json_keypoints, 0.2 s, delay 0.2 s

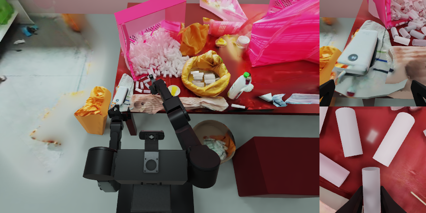R 637 12 20, 30 15 -94, 50 -87 2, 22. L 450 239 81, 94 1 -35, 1 -100 1, 99. Camera -144 -30 1198, 48 0 -88, 2 -100 0
{"right": {"points": [601.1, -6.2, 133.3, 626.8, 30.1, 19.8, 647.8, -6.3, 20.8]}, "left": {"points": [337.0, 237.8, 122.6, 450.3, 179.1, 81.5, 448.7, 298.4, 80.1]}}

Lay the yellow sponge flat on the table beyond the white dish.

{"right": {"points": [601.1, -6.2, 133.3, 628.5, 27.2, 19.9, 646.1, -3.5, 20.7]}, "left": {"points": [337.0, 237.8, 122.6, 450.2, 179.0, 81.5, 448.8, 298.3, 80.1]}}
